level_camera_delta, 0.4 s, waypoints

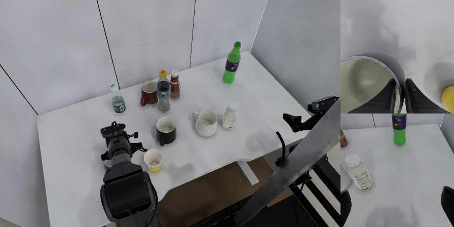R 447 665 494, -34 49 80, 93 2 38, 100. L -175 819 410, -11 95 29, 94 0 35, 10. Camera 921, 0 81 59, 100 0 0

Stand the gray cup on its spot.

L501514471501493500490
